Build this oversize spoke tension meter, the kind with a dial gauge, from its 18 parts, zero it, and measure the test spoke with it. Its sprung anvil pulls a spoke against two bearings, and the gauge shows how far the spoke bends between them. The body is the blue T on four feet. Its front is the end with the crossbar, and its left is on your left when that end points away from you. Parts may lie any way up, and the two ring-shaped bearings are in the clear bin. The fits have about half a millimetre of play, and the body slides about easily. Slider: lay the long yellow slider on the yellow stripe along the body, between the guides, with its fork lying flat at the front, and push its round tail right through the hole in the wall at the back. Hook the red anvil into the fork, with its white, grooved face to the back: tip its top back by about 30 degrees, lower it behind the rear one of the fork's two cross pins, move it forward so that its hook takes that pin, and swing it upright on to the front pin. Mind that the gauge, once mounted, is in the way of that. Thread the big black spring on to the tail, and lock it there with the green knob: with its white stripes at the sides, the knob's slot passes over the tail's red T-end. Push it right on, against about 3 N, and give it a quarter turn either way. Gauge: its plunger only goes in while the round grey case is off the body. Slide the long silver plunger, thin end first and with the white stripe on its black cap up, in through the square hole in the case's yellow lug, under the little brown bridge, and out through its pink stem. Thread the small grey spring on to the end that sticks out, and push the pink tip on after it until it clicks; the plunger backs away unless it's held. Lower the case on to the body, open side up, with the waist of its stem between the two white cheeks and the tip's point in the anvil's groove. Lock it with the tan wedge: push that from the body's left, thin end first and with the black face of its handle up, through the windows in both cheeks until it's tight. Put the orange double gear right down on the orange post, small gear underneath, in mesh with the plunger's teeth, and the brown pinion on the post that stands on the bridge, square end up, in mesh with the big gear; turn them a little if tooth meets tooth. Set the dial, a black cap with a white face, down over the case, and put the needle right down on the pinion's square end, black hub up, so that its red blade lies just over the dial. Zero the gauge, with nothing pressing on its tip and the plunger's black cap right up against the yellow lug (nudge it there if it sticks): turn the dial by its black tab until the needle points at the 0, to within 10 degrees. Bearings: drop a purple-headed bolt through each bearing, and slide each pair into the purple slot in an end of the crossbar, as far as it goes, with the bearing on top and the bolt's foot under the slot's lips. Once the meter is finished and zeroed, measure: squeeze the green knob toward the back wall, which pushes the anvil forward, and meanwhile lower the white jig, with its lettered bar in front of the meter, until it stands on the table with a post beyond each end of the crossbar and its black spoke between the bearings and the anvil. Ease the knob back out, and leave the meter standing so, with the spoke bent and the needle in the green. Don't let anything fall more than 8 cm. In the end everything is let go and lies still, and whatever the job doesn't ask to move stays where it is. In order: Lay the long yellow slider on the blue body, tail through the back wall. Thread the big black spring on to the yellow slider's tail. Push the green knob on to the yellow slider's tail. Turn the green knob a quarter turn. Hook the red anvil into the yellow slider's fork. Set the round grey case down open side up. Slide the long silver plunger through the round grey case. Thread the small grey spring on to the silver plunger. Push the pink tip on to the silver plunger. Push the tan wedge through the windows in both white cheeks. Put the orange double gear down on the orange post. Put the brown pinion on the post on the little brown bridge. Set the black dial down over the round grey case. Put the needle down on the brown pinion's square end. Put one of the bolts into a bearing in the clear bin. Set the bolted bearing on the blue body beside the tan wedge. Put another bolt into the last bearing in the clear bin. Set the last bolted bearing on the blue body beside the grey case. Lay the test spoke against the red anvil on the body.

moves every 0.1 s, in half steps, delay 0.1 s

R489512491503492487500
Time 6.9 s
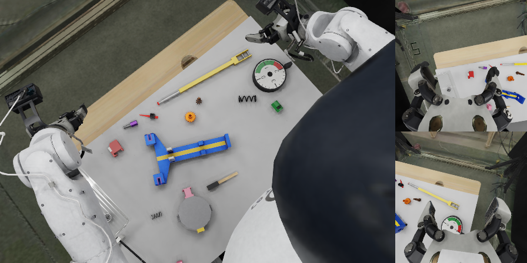C579 R538724371433559546556500583120e633671287 L414719301475583550587497549120e469674201

R476526482502484474500
R469526478505480471500
R467524480505480471500
R469526478504480472489
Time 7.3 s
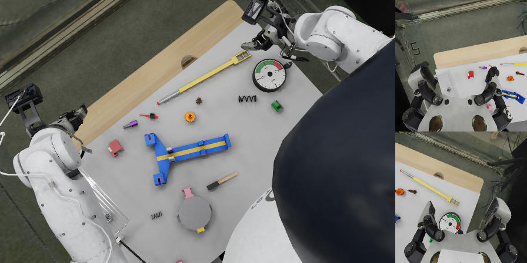C579 R534730367442571539544487589120e630671292 L414719301475583550587497549120e469674201

R467526480504480472489
R469528481502478471481
R466526479501476473486
R465524480499476474479
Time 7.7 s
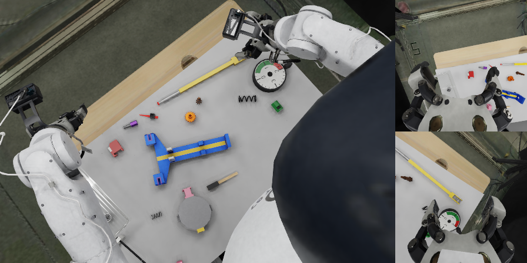C579 R528737362453582532526479594099e622672299 L414719301475583550587497549120e469674201

R466524479499476474486
R466524482501476476483
R466526479498476476489
R467526480497476475481
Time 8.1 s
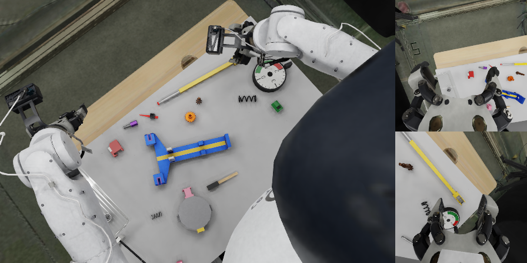C579 R523743357464591523504477597076e612673304 L414719301475583550587497549120e469674201

R466526482497474478486
R466526482497474478479
R467526480495474476486
R466526479494474478487
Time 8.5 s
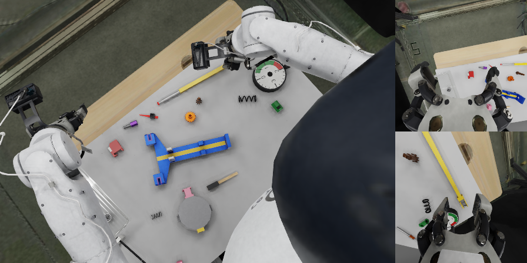C579 R517749352478596514481481596051e599673308 L414719301475583550587497549120e469674201

R466526482494474478493
R471524482493476480486
R475518486494480485489
R480514490495484486494
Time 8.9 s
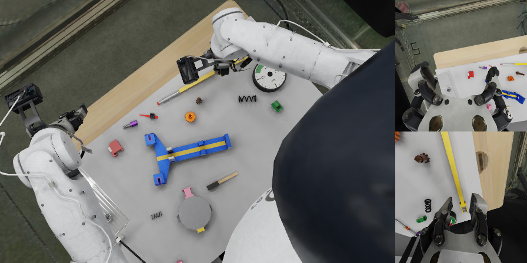C579 R512754349489599507464489593038e587672310 L414719301475583550587497549120e469674201

R488508496498492493500e472482516
R488506496498492496500e478480519
R496508499499490492500
R491508495496490492500
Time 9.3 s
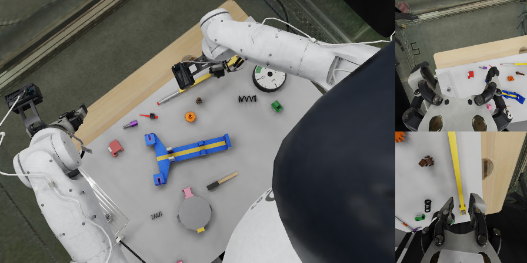C579 R510756347495600504456494590035e580669312 L414719301475583550587497549120e469674201

R488506493496492495500
R489508494498492493500
R488508493498492493500e469480511
R490504497498494496500e479480514
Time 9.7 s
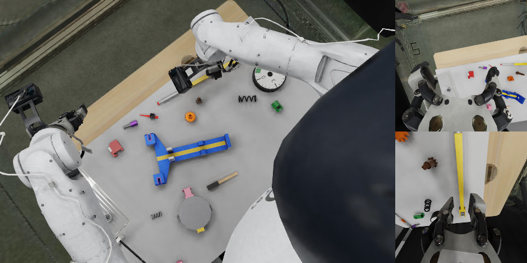C579 R507758345499600500451500587035e574667313 L414719301475583550587497549120e469674201

R498498506
hold
hold
hold
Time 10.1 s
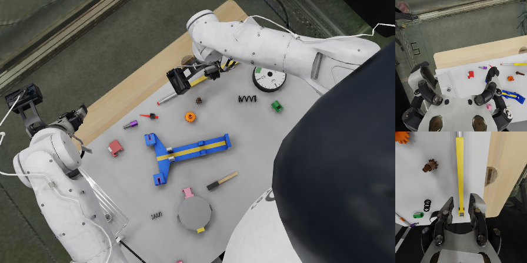C579 R507758345500600501450500586035e572665314 L414719301475583550587497549120e469674201

R500516500
R500528500
R504530498
R503522500
R500518500
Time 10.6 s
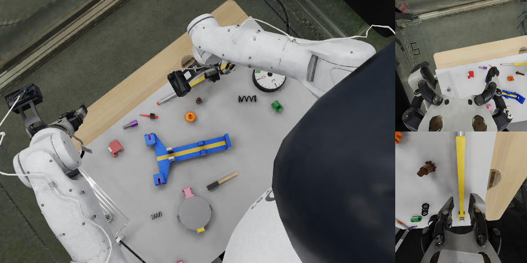C579 R508763345500600500449500586035e569665313 L414719301475583550587497549120e469674201

R499516502
R500514500e491490505
R502514501e491490505
R505514506
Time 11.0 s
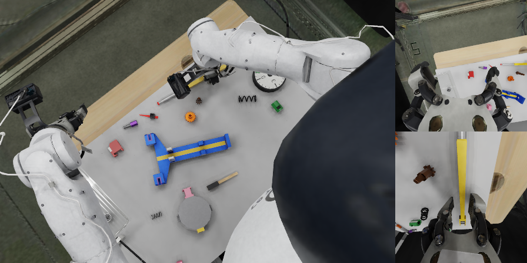C579 R507767345500600500449500586035e567664312 L414719301475583550587497549120e469674201

R502510504
R499504502
hold
hold
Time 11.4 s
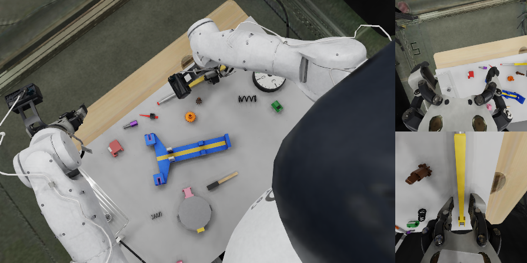C579 R507768345500600500449500586035e566663312 L414719301475583550587497549120e469674201

hold
R503502500500500500465
R503502500500500500465
R501502498500500500479
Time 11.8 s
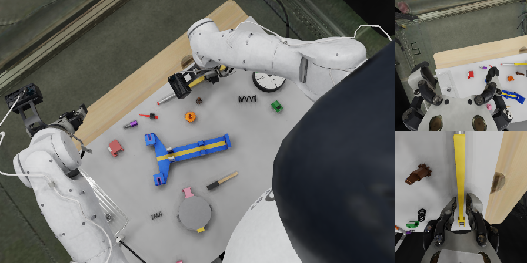C579 R507768345500600500449500586017e565663312 L414719301475583550587497549120e469674201

R500502500500500500489
R500502500500500500489
R501502498500500500489
hold
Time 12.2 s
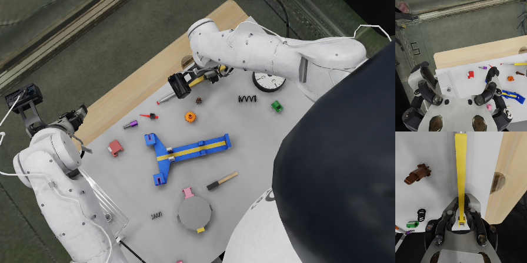C579 R507768345500600501449500586012e567663313 L414719301475583550587497549120e468674200

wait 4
R501474498 L522500491501514496500
R502446497 L545500484503530490500
R491436488493500512490 L549502475501534488500
R488440473487500523490 L548502474501532488500
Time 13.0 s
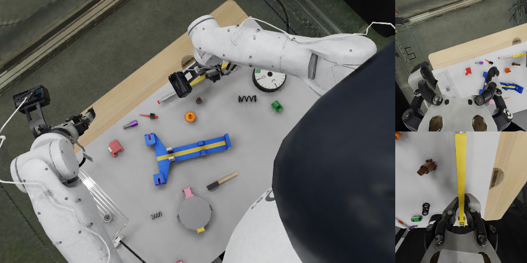C579 R508761344500600499449500586012e572664315 L421719300487583554593492536120e468674198

R492444464482498529490 L548500477504532488494
R492446458480498533490e582488528 L548500477506532489494
R493446454480498533490e577482524 L549500475509532492483
R494446458481496531490 L549502475512532491486e488494460
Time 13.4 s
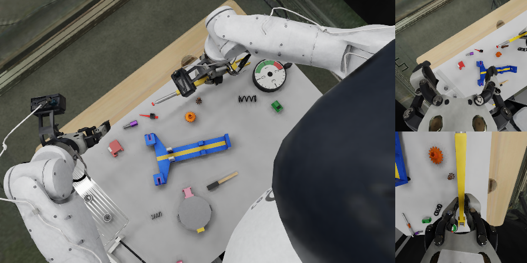C579 R505749335476596484448501586012e590664319 L433718295510580559598482508110e467674191

R493444454480498533490 L549502475513532490479e486492462
R494446455478500531490 L549504475512532491485
R494446455478498531490 L551504476513532490486
R494446455480498533490e552482505 L552504475513530490493
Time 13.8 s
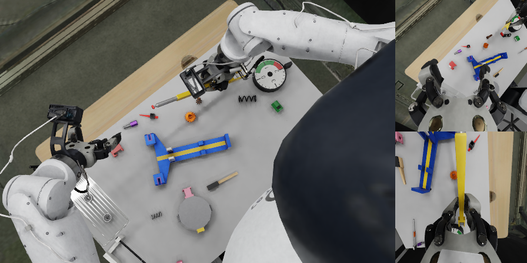C579 R503738324455584469447502585012e603662320 L444718291531572562595475482087e465673184

R493446454480500533490e549480505 L549506475517528491489
R497448455480498533490 L553506477517528491492e484486468
R495448454480498533490 L552506475517526491483e479482469
R497448455480500530490 L552506472520528493486
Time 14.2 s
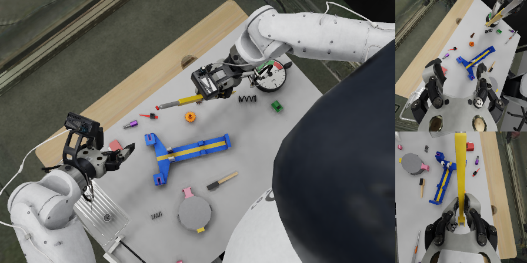C579 R502728316438567459446502584012e612660320 L453717288546562564588473462074e463671179

R494448452478500531490 L554506473522526491479
R494448455480498533490 L552508472520526490486e411422472
R494448455480498533490e520492497 L549510469520526493492e419424491
R494446455480500533490e516492499 L549510469523526493500
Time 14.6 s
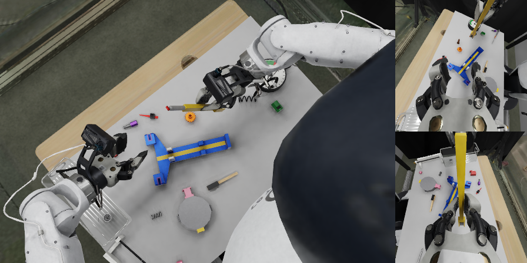C579 R500715304423539449445502584012e618660317 L466716283563544564576478439051e452662174

R495450454481498531490 L553508470526524492492
R494448452478498531490 L551504473526522492492
R494448452478500531490 L550502478527518491490e496500515
R493448454480500533490 L550500481529516489494e495500519
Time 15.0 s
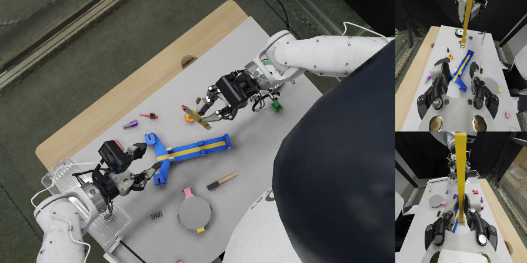C579 R499704295418513445444501583012e620661315 L477716278575526560564488424041e448658175

R493452457481500531490 L544502478526514492500
R494460465483500525490 L538502484522512491500
R496468472488500519490e492508494 L530502488518510493500
R497482485494500511490e493502502 L516502495510504497500e492496517
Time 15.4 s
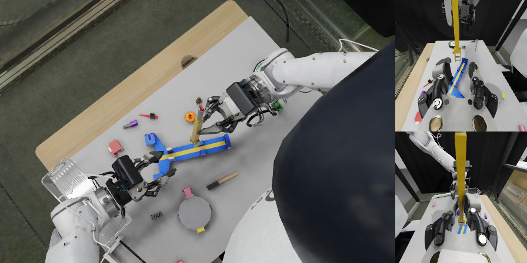C579 R498696287417490445445500583012e620665312 L485716274582511556556499417038e447659179

R495484486495500509490 Le487488510
R494478488493500512490
R497480485493500510490
R496486489495500506490
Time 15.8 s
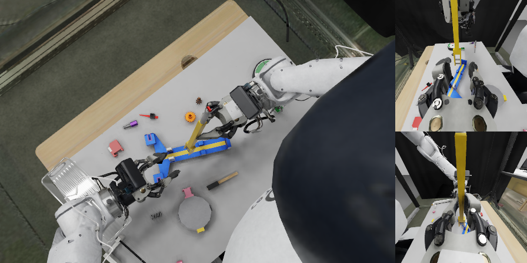C579 R497693285418484445444500583012e619665311 L486716274582510556556499417038e447658180

R497486490495500509490
R497486490495500509490 Le488490509
R497490490495500506490 Le487488510
R496488492495500506490
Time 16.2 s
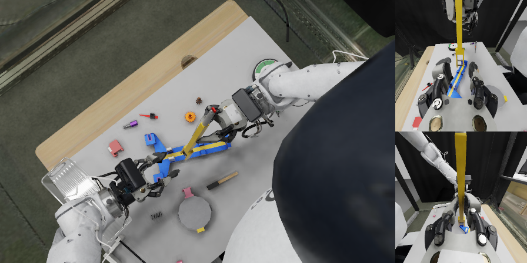C579 R497690282419477446444500583012e618667310 L485716274582510556557500418038e446657181

R496492495
R498496499
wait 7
L513502510
L522504517497500500500
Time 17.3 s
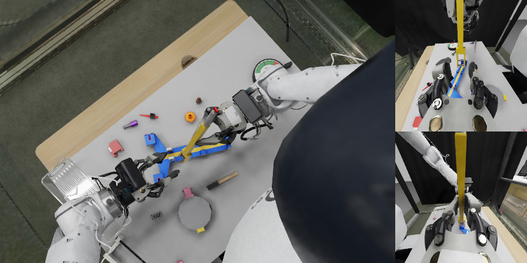C579 R497689282420475446444500583012e618667309 L486717274582511556557500418038e445657182

L528504519
L522504514
L518504509
L515504507e495496514
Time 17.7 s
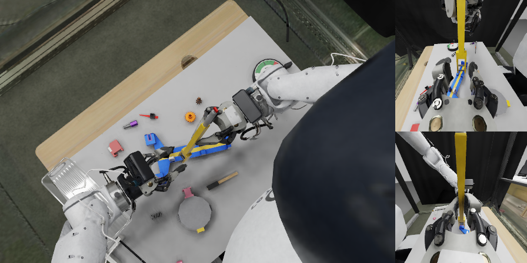C579 R497689282420475446444500583012e618667309 L490717278582511556556499417038e446658183

L515504507e492494514
L514504505
L512502507
L512502507
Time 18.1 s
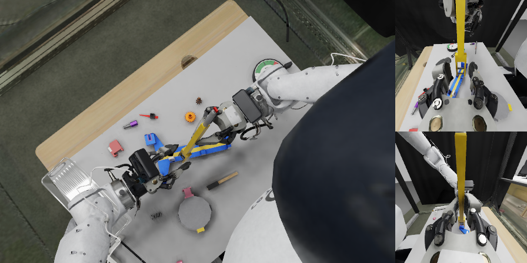C579 R497689282420475446444500583012e618667309 L493718279582511556557499418038e445657185

L508502506
L504500501
hold
hold
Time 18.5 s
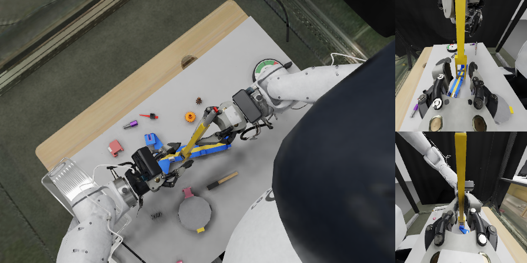C579 R497689282420475446444500583012e618667309 L494718280582511556556499417038e446658186

L500502500497502500462
L500502500497502500462
L499502502500500500476
L500502500500500500476
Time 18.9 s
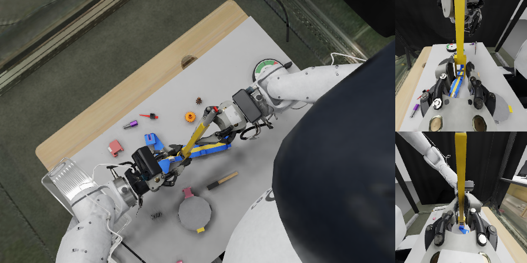C579 R497689282420475446445500583012e618667309 L494718280583512555556498417025e446658186

L500502500500500500476
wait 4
R498500499500500500514
R498500499500500500512
R500500500500500500509
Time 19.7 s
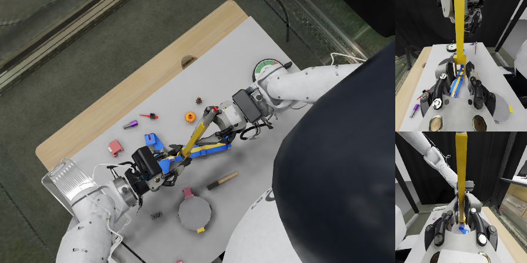C579 R497689282420474446444500583022e618667309 L494718280583512555556498417025e446658186

hold
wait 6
R523508515
R548516532
R536518525
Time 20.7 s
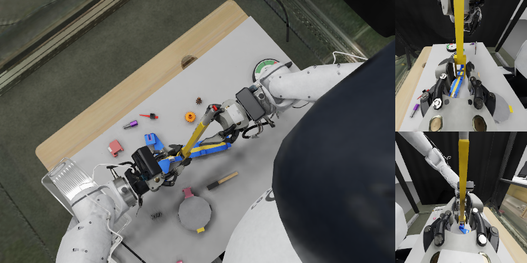C579 R501689285420474446444499583023e620666310 L494718280583512555556498417025e446658186

R531530519505502491500 L489500494
R541540519507504485500 L478498486499500502490
R547556518511508476500 L464510488495502514490
R540562513513510470500 L460516492490506523490e475468503
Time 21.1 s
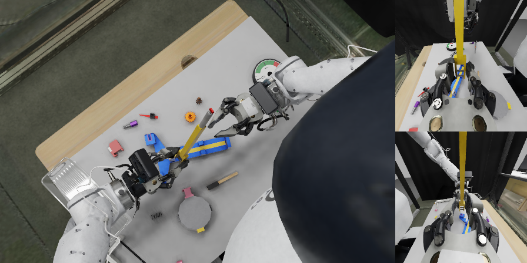C579 R509698289416486448447501585023e625661311 L490719278582516554555499417025e444656185

R526540505507506480500 L476506499493504515490e478472509
R526538505507506480500 L473510499494506518490
R532554507511510473500 L467522497489508527490
R526540505507506480500 L472512501493504520490
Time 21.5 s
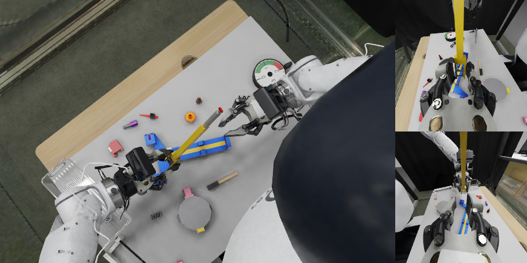C579 R515708291412505453453503588023e632656311 L484724277581533549552501414025e441651186

R526540502507506480500 L474510501493506520490
R532554507511508473500 L467520497488508526490
R529540502507506480500 L472508504493504520490
R526538502507506480500 L473510502493504520490e482472517
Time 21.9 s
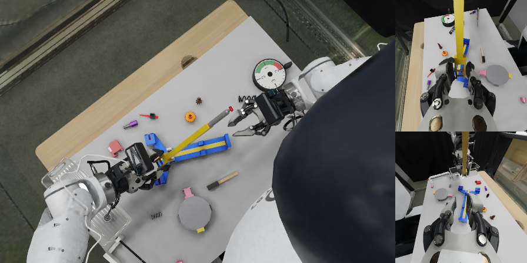C579 R519716292412520457457504590023e636652311 L479727276577546544548503413025e439648187

R532554504511508473500 L466518499489508524490e480468523
R526540502507506480500 L472512501493506520490
R527540501507506480500 L473512502493506520490
R535556507512510471500 L467520497489508527490
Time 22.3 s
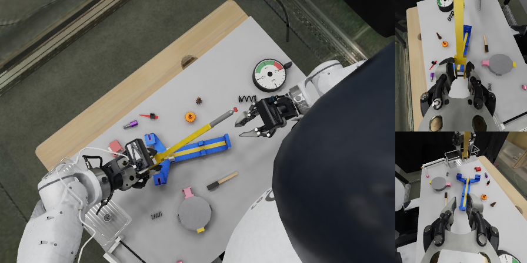C579 R525726294415538465463503593023e638649311 L473731276569562536544504410025e436644190

R527540501507506480500 L475510503493506520490
R526538499507506480500 L478510503492506517490e487476523
R534554508511508473500 L468520498488506526490e488472529
R527538501507506480500 L469512501493506522490
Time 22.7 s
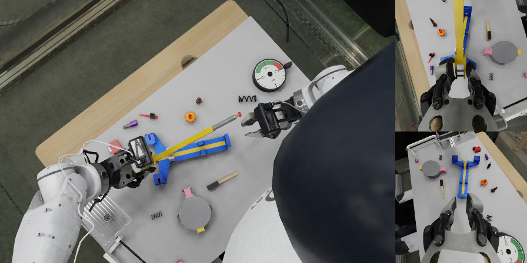C579 R532737296422556473469502595023e640648311 L467736275558576528539504408025e435641194

R524540501507506480500 L474510501493506520490
R533556503511508473500 L467520497488508526490
R523538500506506482500 L479510501492506517490e495480526
R503532492504504488500 L475512503493506520490e494476531
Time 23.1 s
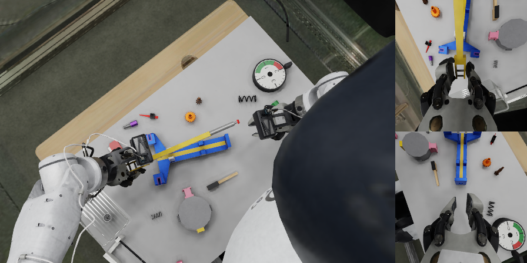C579 R537745297430568480473500596023e639649310 L462739275549585521535503406025e434639198

R495544496507506485500 L457522497487508530490
R477540490504504488500e480546480 L459522501487508530490
R463528489e477546480 L466518502491506525490
R463520489 L473514499493504520490e500482533
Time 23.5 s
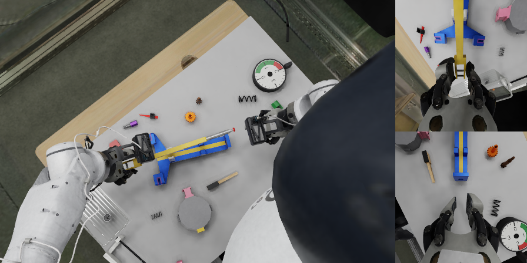C579 R533753296435574485476499597023e637655308 L455744275530595511529502404025e434636204

R475516491 L478510499493504515490e500478533
R476512495 L474508501495506514490
R479510494 L480506503495502509490
R484508495 L484504501495502509490
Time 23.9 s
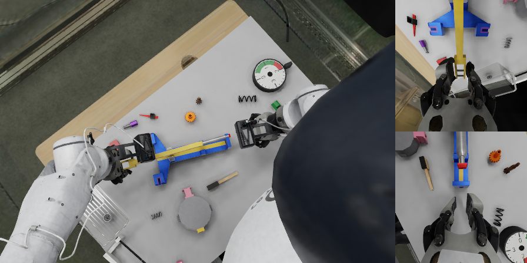C579 R529755295435574485476499597023e633660306 L451746274522597507526500404025e434634209

R485508496 L489502501497502508490e501484521
R487508497 L490504500497502508490e502480524
R488506496 L484502501498502509490
R488506496 L484502501497502508490
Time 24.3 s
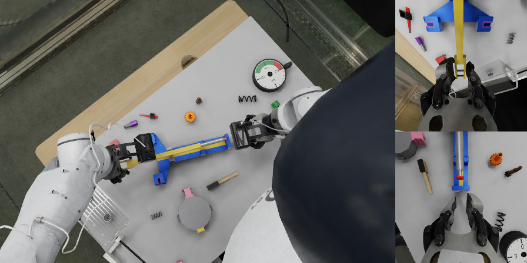C579 R526757294435574485476499597023e631662306 L449747274517598504525500403025e435633213

R491504495 L492502501
R496502499 L496500502
L494498501e498488509
L497498500e498488509
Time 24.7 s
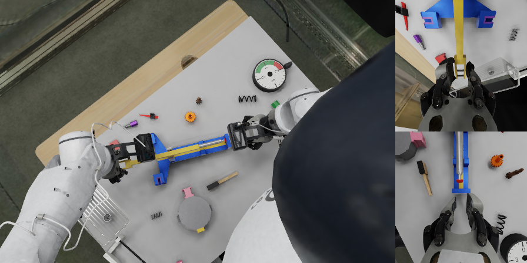C579 R525757294435574485476499597023e630663305 L449748274516599503524499403025e435632214

L495496504
L496498502
L498498503
L498498503
L496498502
L496498502
L496498502
L496498502
L496498502
hold
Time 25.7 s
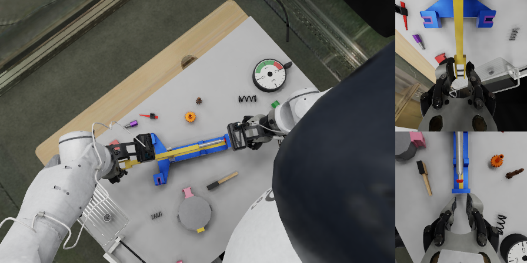C579 R525757294435574485476499597023e630663305 L449748274515599503524499403025e435631215

hold
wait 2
L499504502
L499508502500502503490
L500522500
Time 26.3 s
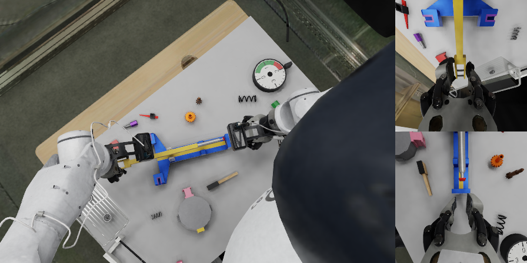C579 R525757294435574485476499597023e630663305 L448748275515599503524500403025e435631215

L502532497
L504532495e511508521
L505524496e511502521
L500518497
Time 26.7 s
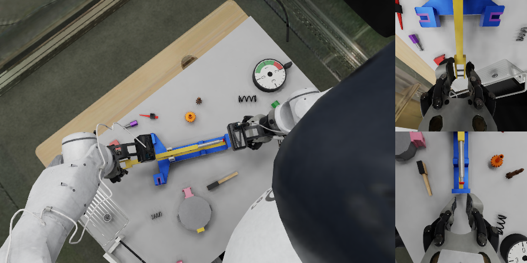C579 R525757294435574485476499597023e630663305 L448753274514599503524499403025e437633218

L499514502
L501516498
L505518496
L505518496
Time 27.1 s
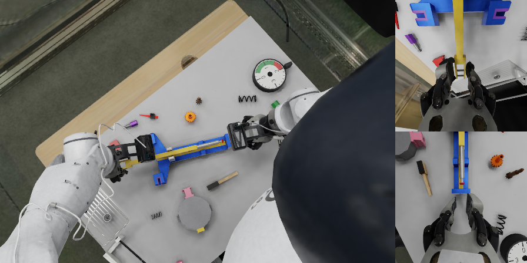C579 R525757294435574485476499597023e630663305 L447755275514599503524500403025e438634220

L504512498
L502506497e504496511
L504504498e503494510
hold
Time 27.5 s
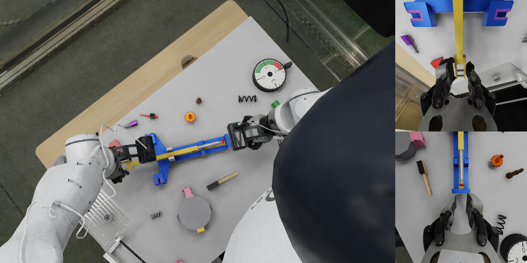C579 R525757294435574485476499597023e630663305 L448757274514599503524499403025e439635221

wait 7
L500502500
L500506500
L500512497500500503490
L502516494
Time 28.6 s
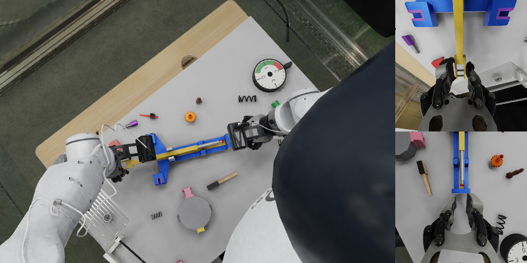C579 R525757294435574485476499597023e630663305 L448758275513599504524501403025e440635222

L505518494
L502518494
L503516492
L503516492497500500490
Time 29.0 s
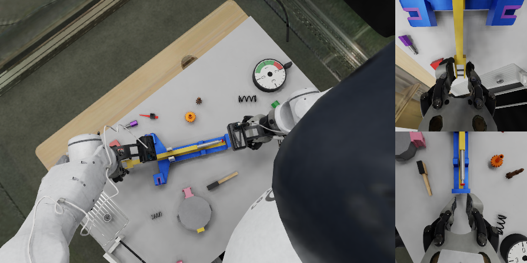C579 R525757294435574485476499597023e630663305 L447760275513599504524501403025e441636223

L503512492e509502512
L503508492e505500509
L502504494
L501502496
